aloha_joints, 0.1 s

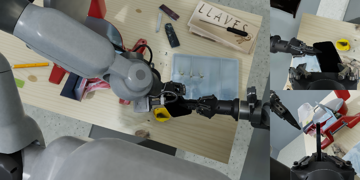R joints 41 12 -112 105 80 -8 -57, 289 -138 161, -12 90 -41, 77 -18 -61, 11. L joints 122 66 -92 -130 -21 22 34, 289 -84 244, 13 -45 -89, -27 84 -47, 88. Camera 122 -10 1020, 19 6 -98, 29 -96 0
[2.125, 1.156, -1.614, -2.268, -0.371, 0.390, 0.599, 0.99, 0.724, 0.205, -1.963, 1.827, 1.394, -0.148, -1.001, 0.13]

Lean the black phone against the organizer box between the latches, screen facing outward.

[2.125, 1.156, -1.614, -2.268, -0.371, 0.390, 0.599, 1.00, 0.838, 0.318, -2.035, 1.788, 1.162, -0.113, -1.035, 0.00]
